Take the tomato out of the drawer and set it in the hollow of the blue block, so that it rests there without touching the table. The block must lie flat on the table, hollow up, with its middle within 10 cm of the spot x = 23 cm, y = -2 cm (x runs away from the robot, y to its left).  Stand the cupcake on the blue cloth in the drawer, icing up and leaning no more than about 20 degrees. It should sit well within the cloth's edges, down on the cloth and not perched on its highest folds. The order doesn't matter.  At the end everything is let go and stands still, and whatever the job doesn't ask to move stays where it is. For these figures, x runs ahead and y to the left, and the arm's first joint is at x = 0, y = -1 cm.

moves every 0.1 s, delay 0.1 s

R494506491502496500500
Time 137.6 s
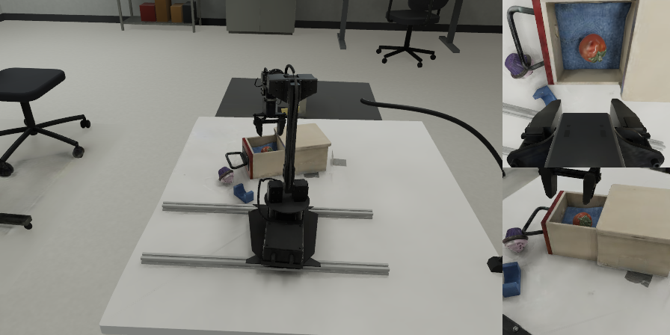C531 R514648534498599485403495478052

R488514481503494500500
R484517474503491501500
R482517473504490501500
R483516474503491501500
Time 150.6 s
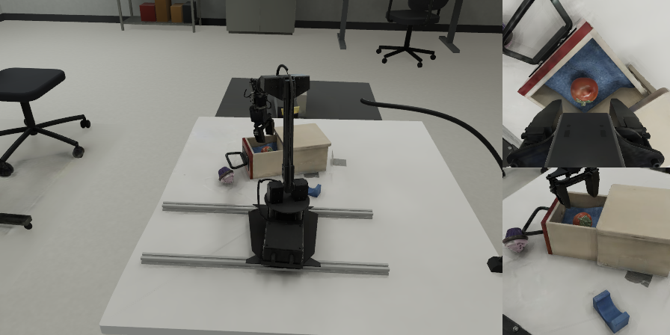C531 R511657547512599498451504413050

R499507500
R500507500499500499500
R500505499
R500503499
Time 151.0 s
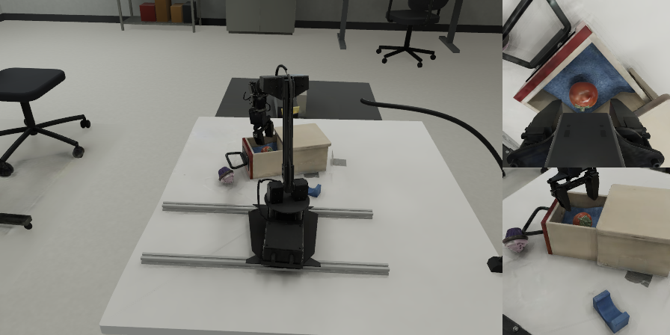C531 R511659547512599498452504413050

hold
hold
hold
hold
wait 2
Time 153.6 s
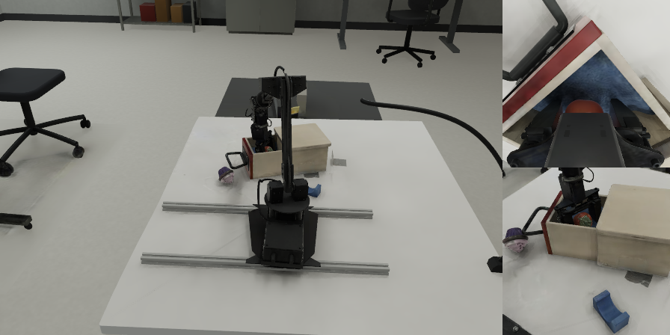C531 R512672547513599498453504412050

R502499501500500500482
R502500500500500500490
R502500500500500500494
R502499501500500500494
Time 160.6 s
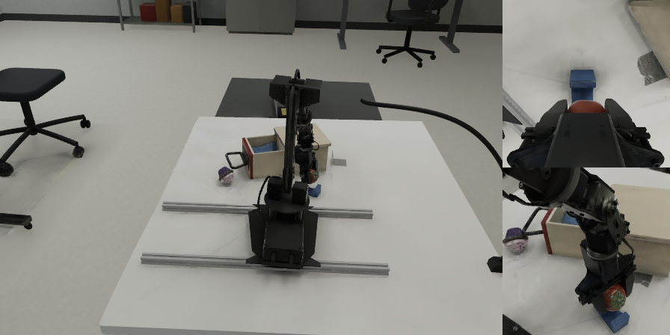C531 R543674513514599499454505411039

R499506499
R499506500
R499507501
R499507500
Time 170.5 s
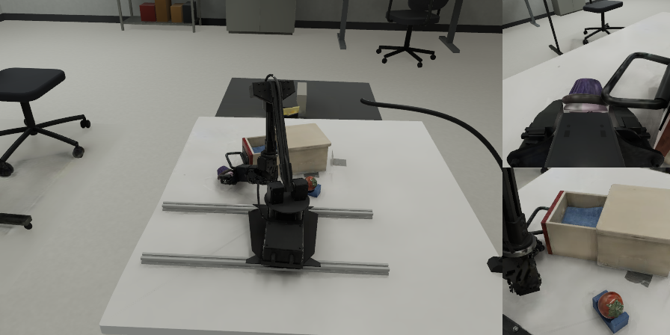C531 R481678526426530560434488426049

hold
R497500496
R495498492
R491496488500498499500
R488495484500496498500
R487493485503492495500
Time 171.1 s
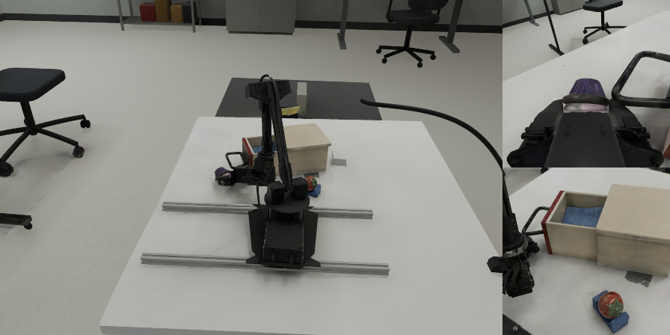C531 R478678523426532560435488425049

R488491486505488492500
R489489490507486490500
R488487493508484490500
R487486497509484490500
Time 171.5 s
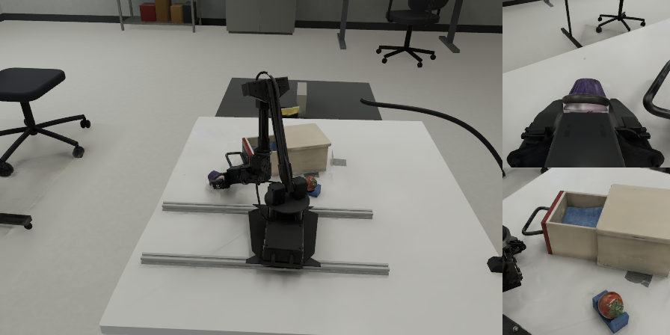C531 R474677517422541547448499415049

R486486501510485491500
R485487504510485491500
R484488504510484490500
R484488505509484491500
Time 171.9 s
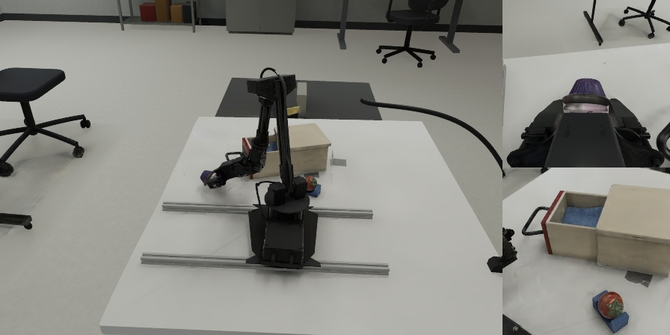C531 R468674517420550534470515406048

R484489504508485491500
R487490504508487493500
R488490503507489494500
R494493503521482491500
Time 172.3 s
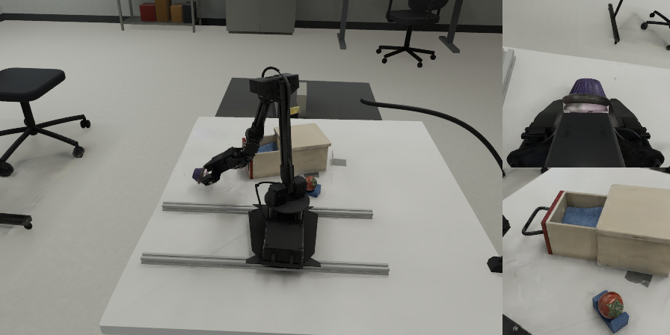C531 R463672518422558523490525404048

R497494502537472490500
R499496502540469489500
R500497502539470489500
R500497502540470489500
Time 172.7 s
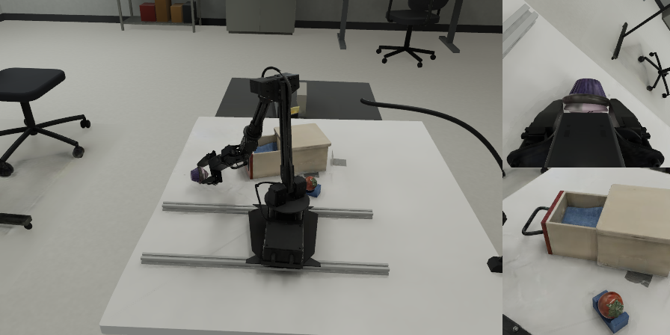C531 R462671518422559521530565430048

R500496502540471489500
R500497501539470489500
R500498501538471489500
R500497502540470489500
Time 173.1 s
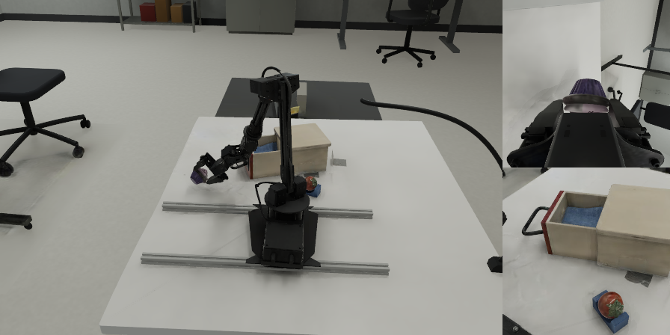C531 R461671517423561520562579497048

R500497502540470489500
R500497502540470489500
R500496502539471489500
R500496502540470489500
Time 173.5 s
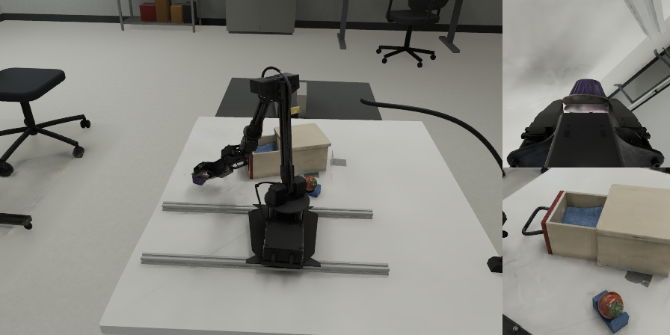C531 R461671516425562521558548566048

R500496503540470489500
R501500503525482493500
R500501502512492498500
R500504502508495499500
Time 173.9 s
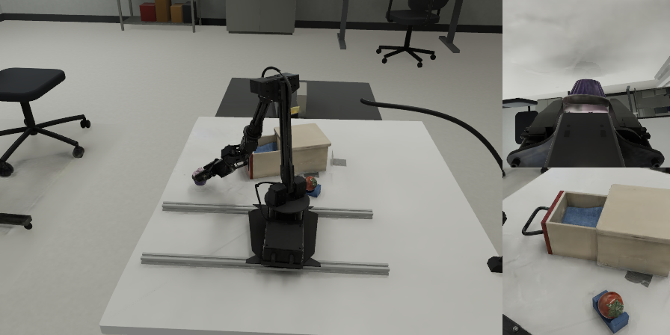C531 R461671516425562523533505594048

R500505502508495498500
R501504501505496499500
R501503501503497500500
R500505502504498500500
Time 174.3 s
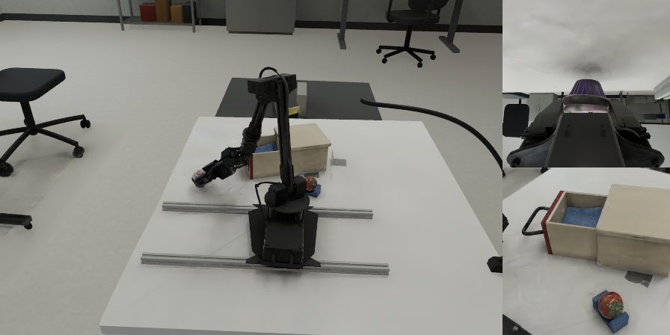C531 R461674516425562522526497597048

R501503502503499500500
R501502502
R501502501
R501501502
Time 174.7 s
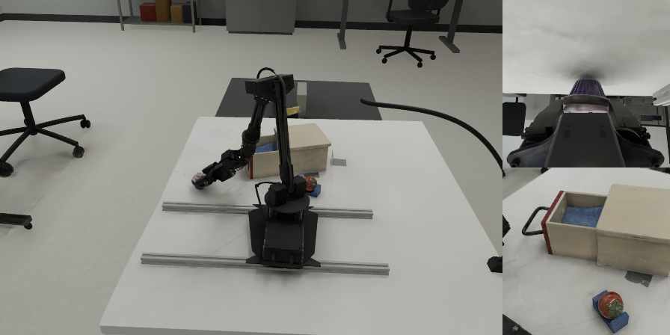C531 R461676515425562522524495597048

R501499502
R501498502
R500498503
R500498503
R501498502
R501498502
R501498502
R500498503
R500498503
R501498502
R501498502
R500498502
R501498503
R501498503
R501498502
R501498502
R501498502
R501498502
R501498502
R500498502
R501498503
R501498502
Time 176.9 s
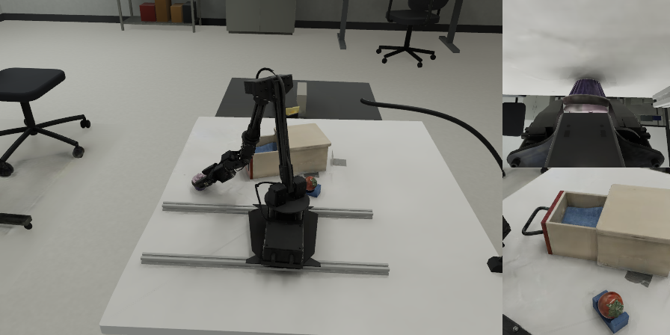C531 R461676516425562522525495597048

R501498502
R501498502
R501498502501500500514
R501498502
R501498503
R500498502
R500498503
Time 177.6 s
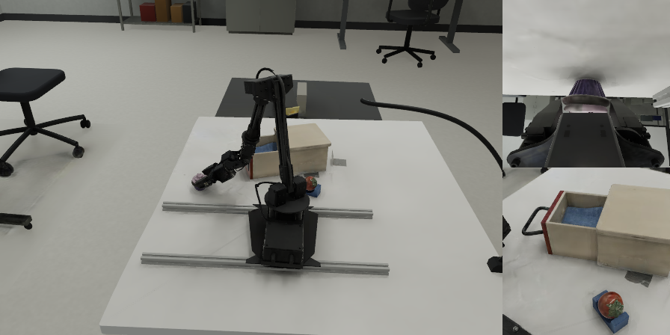C531 R461676516425562522525495597051

R501498502
R505493501503504496500
R510487501504509492500
R506486501503510490500
R499488500502509489500
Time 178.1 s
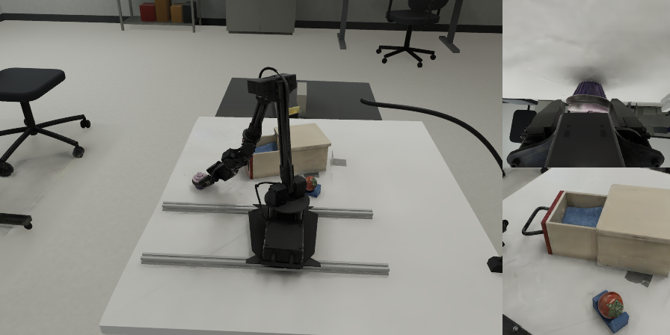C531 R464675517433568530533491594051

R495491500499510489500
R494491501497510490500
R495491500497510491500
R496491500497510491500
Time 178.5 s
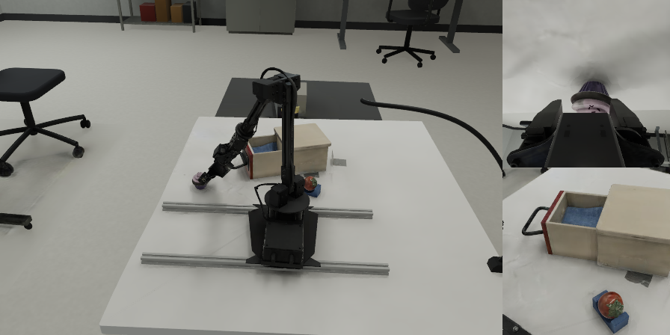C531 R465674517456582537548487587051

R496491500494511492500
R496491501492511493500
R495492502492512494500
R495492502492513494500
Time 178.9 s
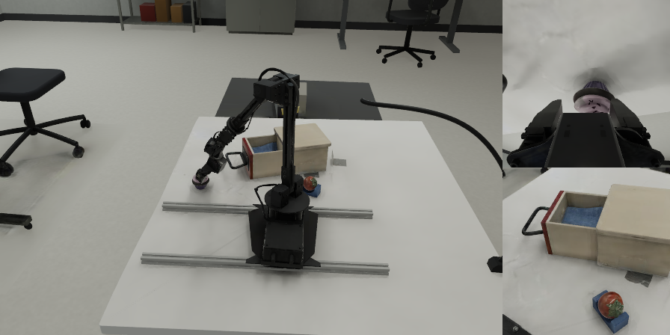C531 R464672517471589534560489579051

R495494501491512494500
R496496502491512494500
R496498502490512494500
R496498502489512494500
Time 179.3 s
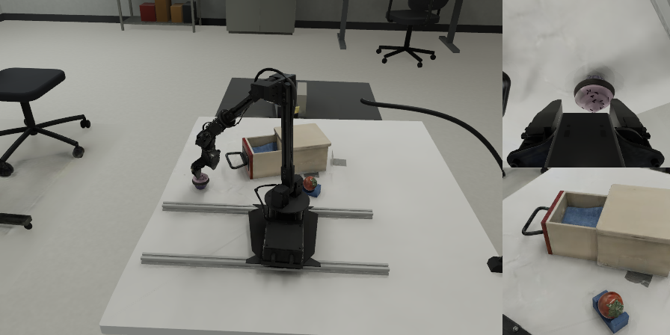C531 R463670518485595526573493568051

R496499502488512495500
R496499502488511495500
R497499502489511495500
R497499503489511495500
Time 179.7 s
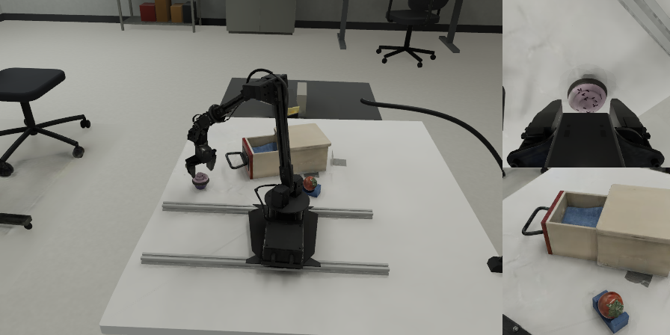C531 R460670516498600508583497556051

R499499504492508497500
R500500504495506498500
R502499503497504499500
R501499503
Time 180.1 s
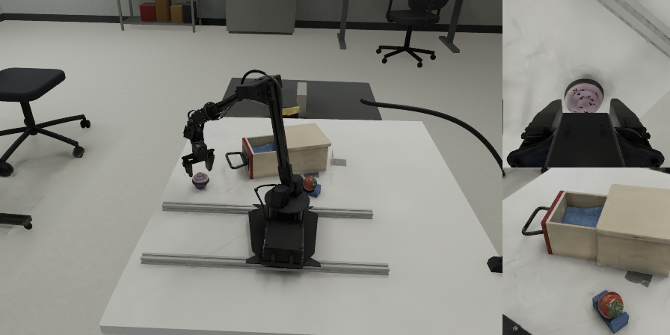C531 R460670517502600499587499549051

R502498502
R501498502
R501498503
R501498502
R501498502
R501498502
R501498502
R501498502
R501498502
R501498502
R500498502
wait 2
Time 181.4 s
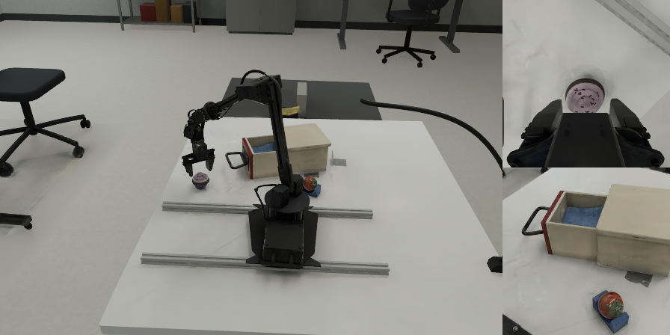C531 R460670517502600499588499548051

hold
R501503501
R501507502
R501511502
R501513501
R502510500
R502509499
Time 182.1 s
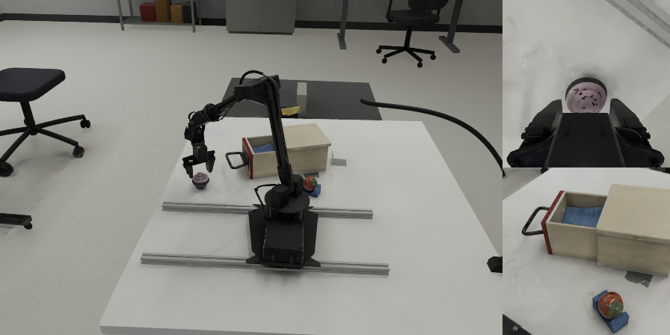C531 R460673518501600499588499547051

R501509499
R501509500
R501509500
R501509499
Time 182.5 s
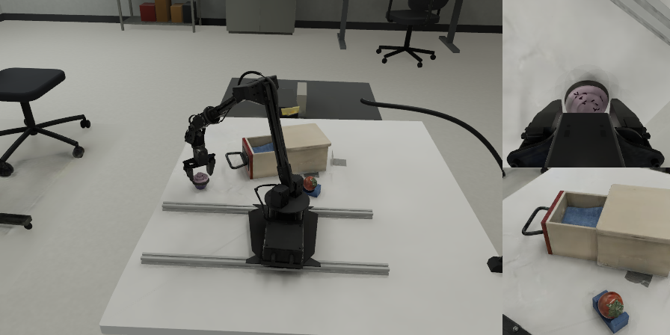C531 R460675518501600499588499547051

R501507499
R501504499
R501502499
R501502499
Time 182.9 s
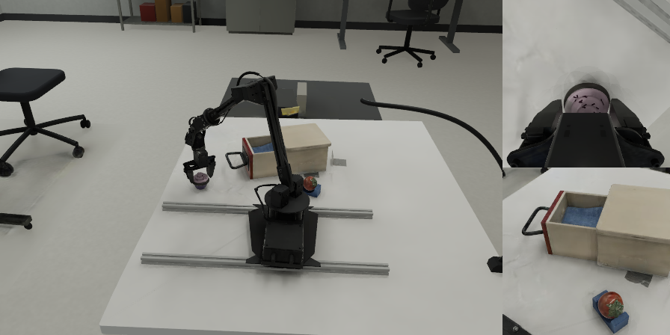C531 R460677518501600499588499547051

R501502499
R500502499
R501502500
R501502500
R500502499
R500502499
R500502499
R500502499
R500502499
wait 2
R501501500500499500488
R500500500500499500488
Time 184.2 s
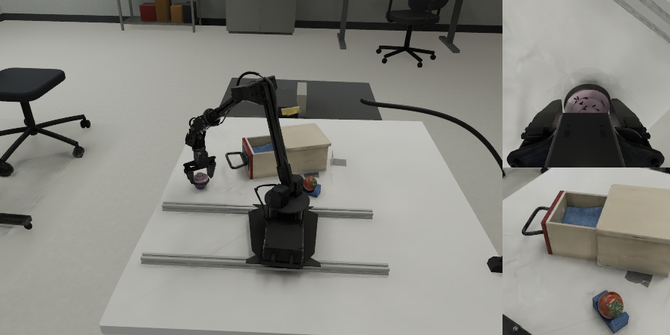C531 R460677518501600499588499547047

R500500500500500500492
R501500500500500500493
R500500500500499500493
R500500500500499500493
R500500500500500500504
R500500500500500500490
hold
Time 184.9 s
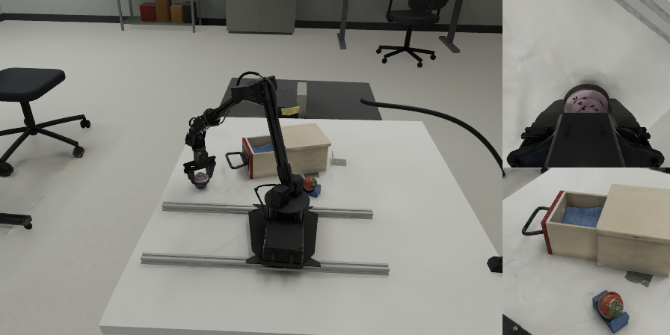C531 R460677518501600499588499547046

R500501500500500500504
R501491500500505500500
R500480500500510500500
R502469501500515500500
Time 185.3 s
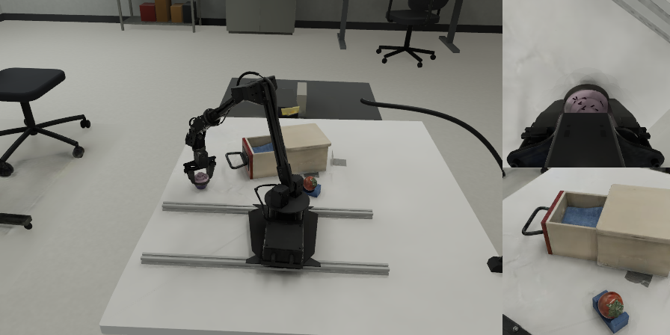C531 R461676518502600498590499544046

R501461503501517501500
R510463508502518501500
R519468514502519502500
R528474518501518501500
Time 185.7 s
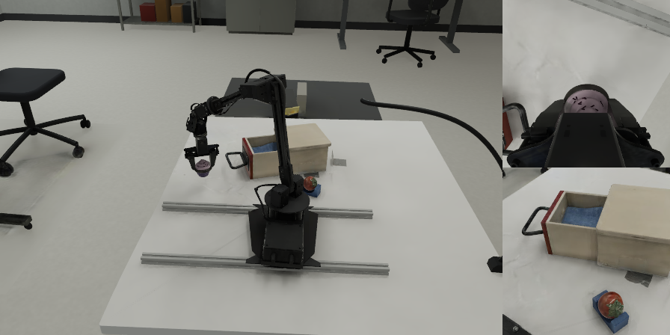C531 R464664519503600497598498521046

R531479520501517501500
R526484517501515501500
R527485516501514501500
R530484516501515500500
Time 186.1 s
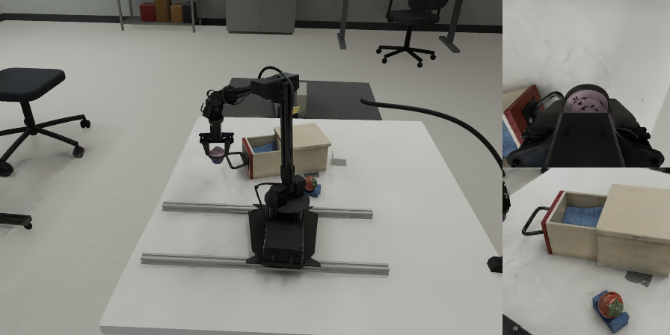C531 R475657526501600497600498499046

R527485515501514500500
R528487516501514501500
R531487518501516501500
R529489516501515500500
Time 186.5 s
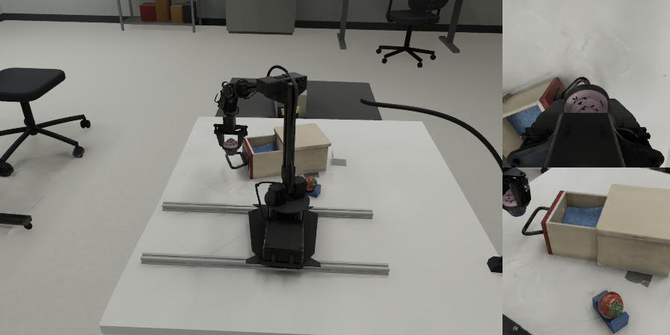C531 R486653532501600497598498479046

R529491516501515500500
R532493517501515500500
R529493516501514500500
R530494516501515500500
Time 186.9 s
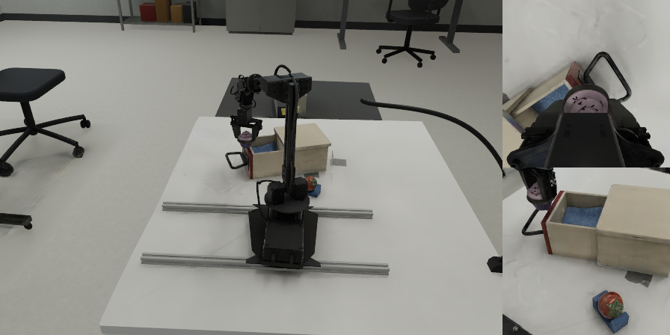C531 R497651539500600498592499461046

R533496517500516500500
R528496514500513500500
R522504511500510500500
R519510509499509500500
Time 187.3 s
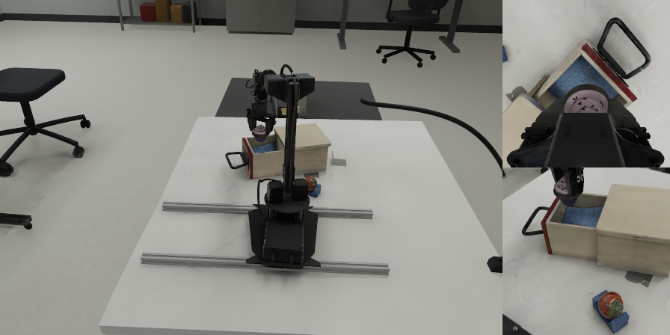C531 R507650544499600499585500447046

R513518506500506500500
R506523504500503500500
R501515500
R501514499
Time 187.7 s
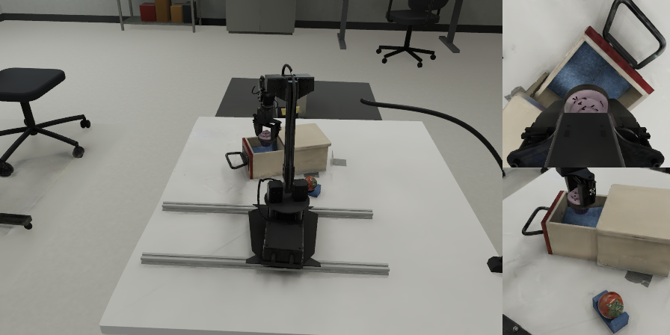C531 R510657546500600498582499443046

R501515500
R501515499
R501511499
R501508500
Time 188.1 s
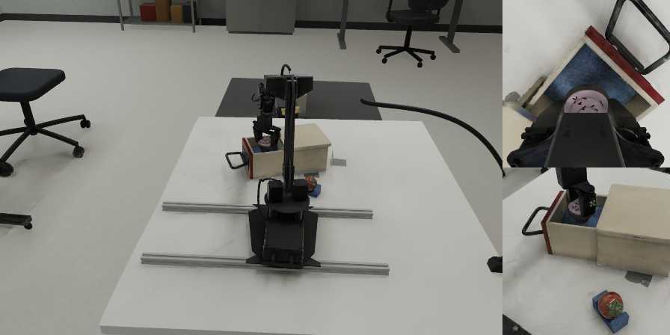C531 R510662546499600499582500443046

R501507500
R500507500
R500508500
R501507500
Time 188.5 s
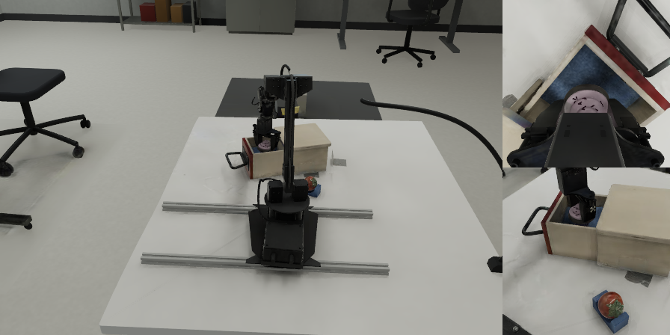C531 R510664546499600499582500443046

R501505500
R501505500
R501503500
hold
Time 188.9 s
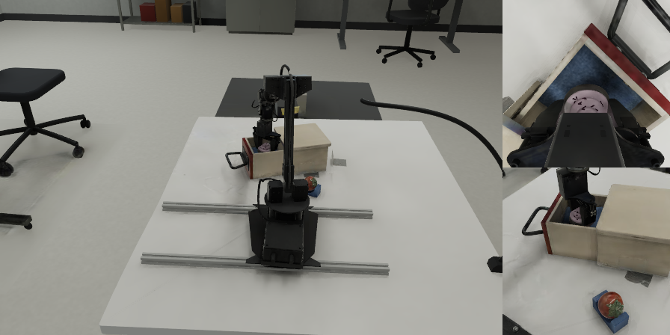C531 R510667546499600498582500443046

hold
hold
R500500500501501500514
R500500500500501500506
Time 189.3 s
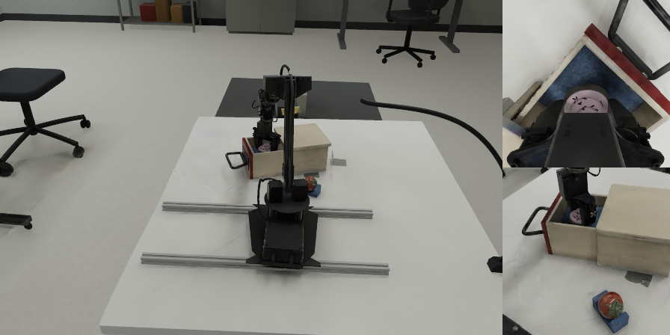C531 R510667547499600499582500443047

hold
hold
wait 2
R500493500
R500487500
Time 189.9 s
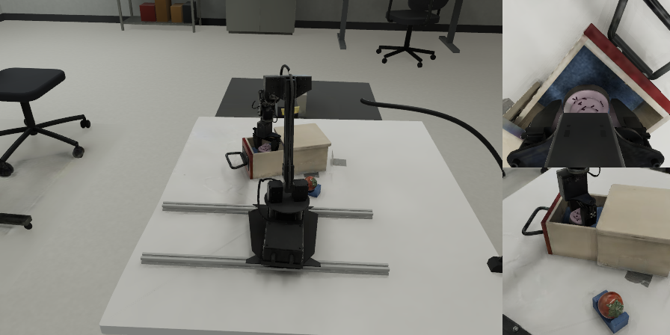C531 R510667546499600498582499443050

R500479500
R500473501
R496471496
R492472491
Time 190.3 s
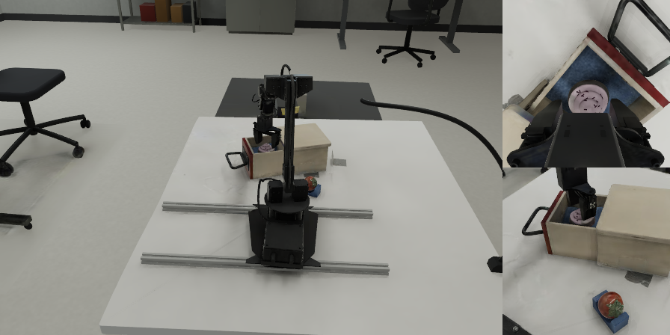C531 R511659545500600496581498441050

R486478482
R481482475
R483487476
R482487476
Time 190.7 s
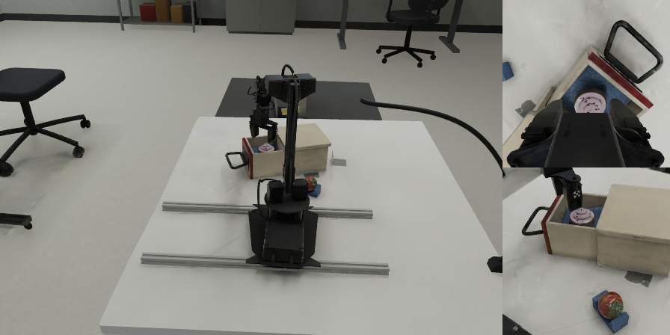C531 R506652538499600498580499440050

R482489475
R482489476
R486491481
R489493484
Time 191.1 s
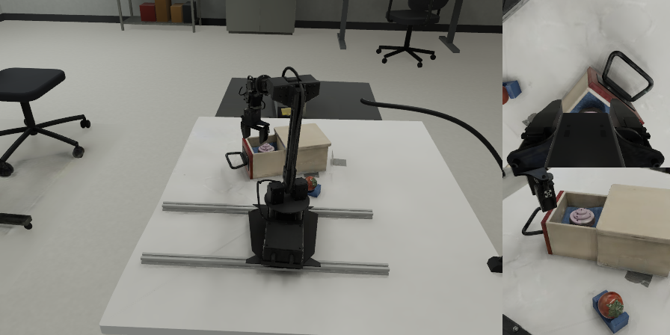C531 R500649530499600498580499440051

R491495486
R492495489
R494495490
R495496491
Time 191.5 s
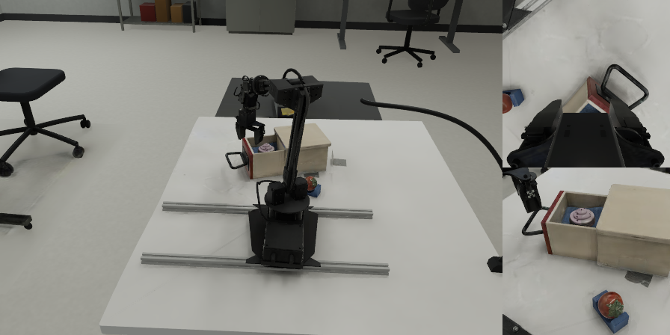C531 R497648525499600498580500440051

R495496492
R495497492
R495497492
R496497494
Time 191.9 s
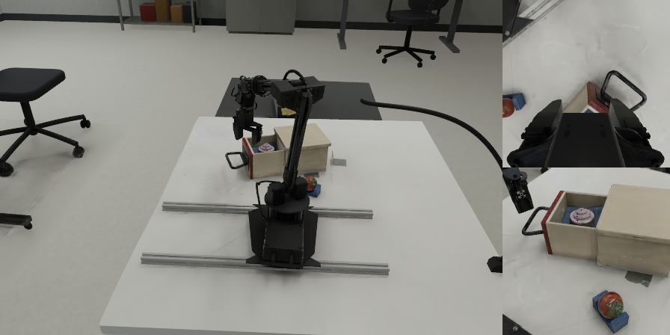C531 R495647523499600498580500440051

R498498496
R499498498
R500499498
R500499498
R500499498
R500498498
R500498498
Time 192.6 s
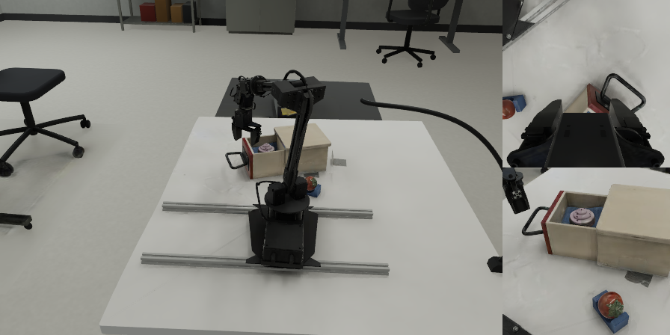C531 R495647522499600498581500441051

hold
hold
hold
hold
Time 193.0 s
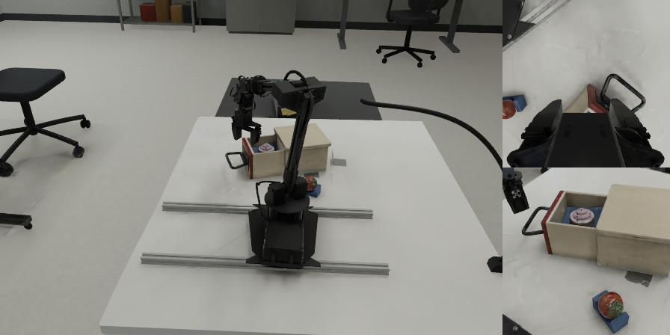C531 R495646522499600498581500441051

hold
hold
hold
hold
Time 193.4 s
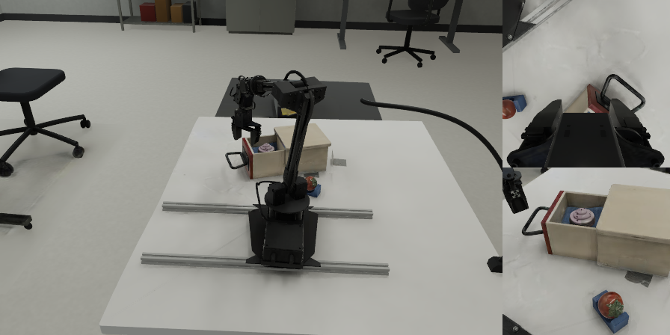C531 R495646522499600498581500441051

hold
hold
hold
hold
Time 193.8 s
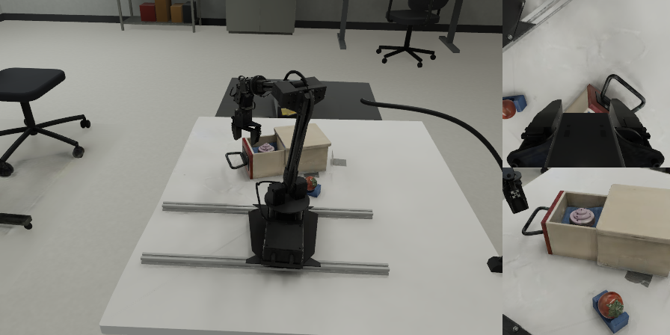C531 R495646522499600498581500441051

done
